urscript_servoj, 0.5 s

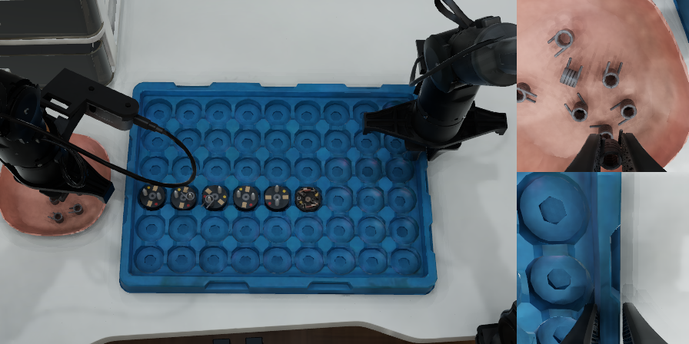R joints 10 106 -45 -3 31 20, 271 -249 30, 1 0 -100, -9 -100 0, 12. L joints -24 99 -43 3 37 2, 239 192 64, 0 0 -100, -51 -86 -1, 10. Camera -160 -11 970, 40 -3 -91, -8 -100 0
servoj([0.1665, 1.8559, -0.7778, -0.0574, 0.5481, 0.3492]) # right
rq_move(225) # right
servoj([-0.4212, 1.7289, -0.7448, 0.0563, 0.6539, 0.0385]) # left
rq_move(229) # left

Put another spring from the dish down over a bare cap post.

rq_move(255) # right
servoj([-0.6646, 1.8569, -0.9620, 0.0496, 0.7430, -0.1511]) # left
rq_move(242) # left
